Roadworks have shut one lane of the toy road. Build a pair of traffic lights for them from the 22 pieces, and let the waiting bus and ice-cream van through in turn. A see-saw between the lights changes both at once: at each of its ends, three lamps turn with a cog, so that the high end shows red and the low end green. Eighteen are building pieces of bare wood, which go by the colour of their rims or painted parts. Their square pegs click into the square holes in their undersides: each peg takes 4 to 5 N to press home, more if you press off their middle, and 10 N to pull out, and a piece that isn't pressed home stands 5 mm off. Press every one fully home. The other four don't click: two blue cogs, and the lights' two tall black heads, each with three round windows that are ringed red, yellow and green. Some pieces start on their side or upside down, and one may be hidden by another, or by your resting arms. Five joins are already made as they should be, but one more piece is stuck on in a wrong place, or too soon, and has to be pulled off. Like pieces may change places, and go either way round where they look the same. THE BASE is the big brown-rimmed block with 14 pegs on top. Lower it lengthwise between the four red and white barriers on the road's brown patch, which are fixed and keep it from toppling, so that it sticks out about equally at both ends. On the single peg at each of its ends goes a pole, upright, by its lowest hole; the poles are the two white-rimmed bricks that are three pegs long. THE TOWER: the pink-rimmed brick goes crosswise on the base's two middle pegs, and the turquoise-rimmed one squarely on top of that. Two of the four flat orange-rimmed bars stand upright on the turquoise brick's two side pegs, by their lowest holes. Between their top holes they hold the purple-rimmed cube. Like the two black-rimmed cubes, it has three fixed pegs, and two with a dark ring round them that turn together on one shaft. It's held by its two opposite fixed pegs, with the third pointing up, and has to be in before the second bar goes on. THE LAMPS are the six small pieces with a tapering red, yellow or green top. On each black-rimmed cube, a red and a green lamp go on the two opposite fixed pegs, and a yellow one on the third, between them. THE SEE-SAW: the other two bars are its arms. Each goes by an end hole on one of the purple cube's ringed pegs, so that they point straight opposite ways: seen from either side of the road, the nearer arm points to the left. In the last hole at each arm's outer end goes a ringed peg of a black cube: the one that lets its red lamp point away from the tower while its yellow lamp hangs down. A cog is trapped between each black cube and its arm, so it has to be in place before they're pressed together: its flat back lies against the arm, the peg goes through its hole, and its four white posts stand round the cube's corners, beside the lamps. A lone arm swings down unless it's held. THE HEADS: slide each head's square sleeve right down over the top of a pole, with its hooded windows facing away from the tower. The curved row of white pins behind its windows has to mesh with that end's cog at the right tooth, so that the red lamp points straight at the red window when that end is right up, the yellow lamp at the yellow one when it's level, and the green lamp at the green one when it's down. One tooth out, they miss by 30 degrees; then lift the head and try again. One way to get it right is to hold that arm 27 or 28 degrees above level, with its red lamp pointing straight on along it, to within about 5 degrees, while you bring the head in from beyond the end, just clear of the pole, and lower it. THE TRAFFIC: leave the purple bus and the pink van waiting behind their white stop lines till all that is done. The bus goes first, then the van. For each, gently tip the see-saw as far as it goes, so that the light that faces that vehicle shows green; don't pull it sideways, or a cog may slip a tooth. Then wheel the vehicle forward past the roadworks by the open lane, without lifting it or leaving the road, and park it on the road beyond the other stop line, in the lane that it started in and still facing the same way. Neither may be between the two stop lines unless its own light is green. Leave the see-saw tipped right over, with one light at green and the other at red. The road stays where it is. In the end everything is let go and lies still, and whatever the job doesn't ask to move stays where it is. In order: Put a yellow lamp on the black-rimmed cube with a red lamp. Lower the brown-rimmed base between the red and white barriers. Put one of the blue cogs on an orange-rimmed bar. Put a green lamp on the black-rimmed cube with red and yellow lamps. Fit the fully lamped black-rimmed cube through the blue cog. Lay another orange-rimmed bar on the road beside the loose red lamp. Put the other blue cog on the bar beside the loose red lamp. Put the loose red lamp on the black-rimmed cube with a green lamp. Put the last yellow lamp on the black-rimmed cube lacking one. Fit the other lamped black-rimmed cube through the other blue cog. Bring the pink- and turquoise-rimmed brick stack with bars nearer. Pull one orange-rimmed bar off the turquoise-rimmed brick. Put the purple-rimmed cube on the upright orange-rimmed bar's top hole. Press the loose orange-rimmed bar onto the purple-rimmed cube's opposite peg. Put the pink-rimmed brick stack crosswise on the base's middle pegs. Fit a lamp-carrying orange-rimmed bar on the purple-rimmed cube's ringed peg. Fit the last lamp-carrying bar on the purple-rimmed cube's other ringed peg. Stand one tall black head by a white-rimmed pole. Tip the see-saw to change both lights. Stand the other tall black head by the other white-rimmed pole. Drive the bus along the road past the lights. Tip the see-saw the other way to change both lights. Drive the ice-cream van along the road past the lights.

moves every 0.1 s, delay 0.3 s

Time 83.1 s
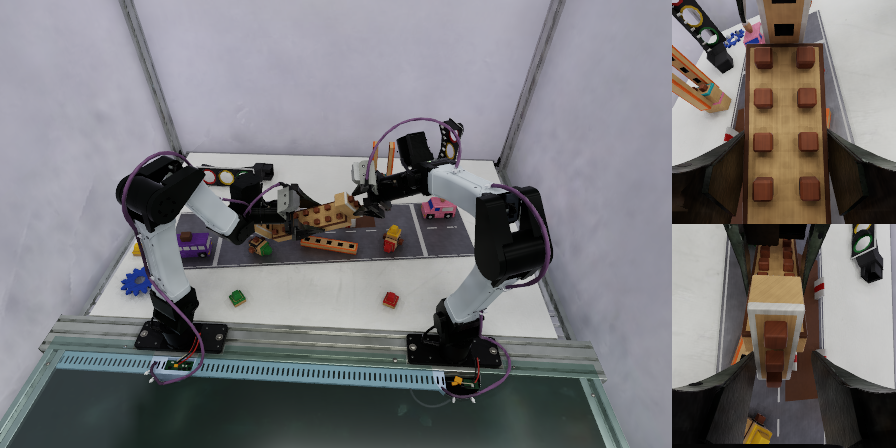C544 R510661436413545520496452588048 L493675439600506507504541409063

R502499498 L505478500508503495490
R505497498 L505478500508503495490
R512491495499499500500 L505478500508503495490
R519486492 L504478500508503495490
R525484490497501500500 L504478501508503495490
R529484488497503500500 L504479501508503495490
R532491485493507500500 L506479504506502496490
R534498483489510500500 L507478508506502497490
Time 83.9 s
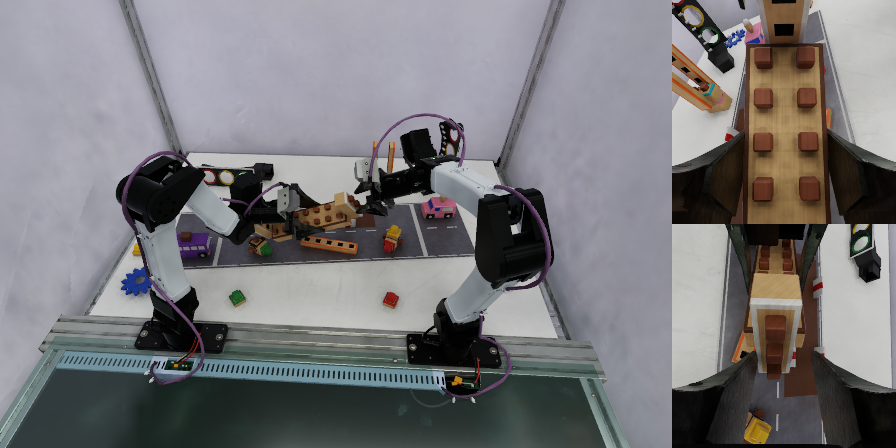C544 R513658435413545521496452587049 L493674439600506507504542409063

R537503483485515500500 L511475519503501499490
R539505483483519500500 L515473529501500501490
R539507483482521501500 L517473537497499504490
R540510483481524500500 L517477539494498507490
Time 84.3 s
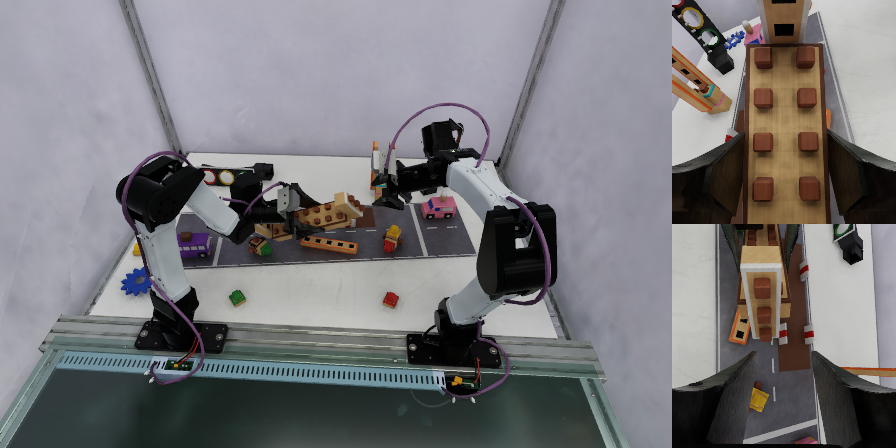C544 R521652434415544528503450587049 L493674439600506507504542409063

R540514484479525500500 L513486538490497510490
R539518485478526501500 L509494537488496513490
R538520486478527502500 L505502535486495514490
R536519487478528502500 L502505534485495515490
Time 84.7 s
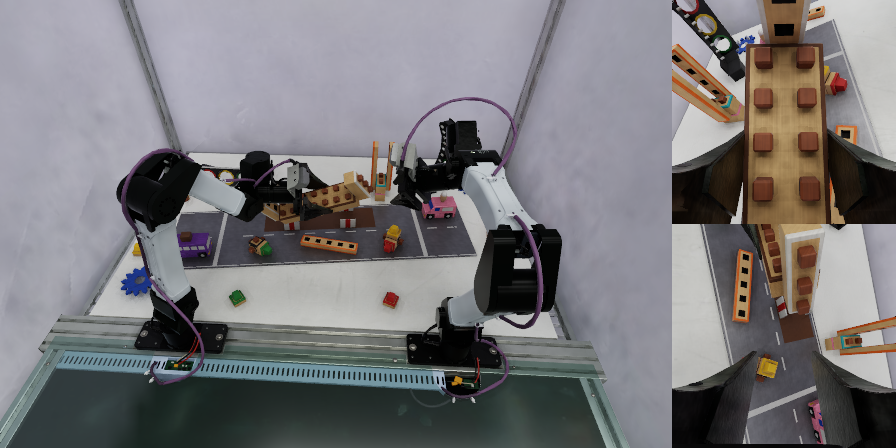C544 R534649431422546543522456587049 L499665449599508507503539408063

R535519489479528503500 L498514532484495517490
R534520490479528504500 L496519530483496518490
R534519493480528504500 L494530527483496518490
R533517495481528505500 L492538523482497518490
